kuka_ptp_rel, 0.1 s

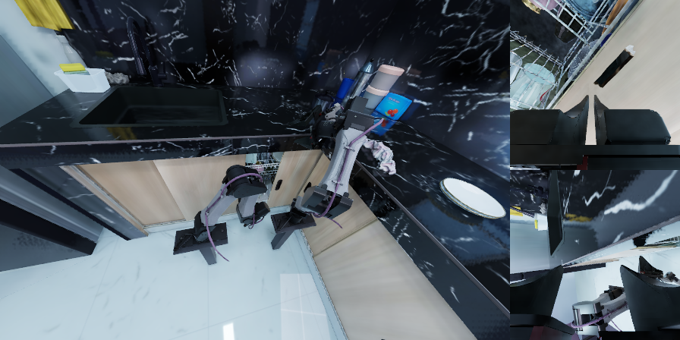R joints -37 59 94 -80 -57 29, 199 -188 35, 81 44 -38, -14 -49 -86, 86. L joints -81 123 26 41 -69 84, 210 14 -368, 96 -4 -29, -17 75 -64, 7. Camera -260 122 335, 65 -23 -72, -22 -97 11

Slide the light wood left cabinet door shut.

R: GRIP(87.0)
L: PTP_REL {A1 0.73, A2 2.57, A3 -0.30, A4 5.55, A5 0.57, A6 2.49}
L: GRIP(0.0)
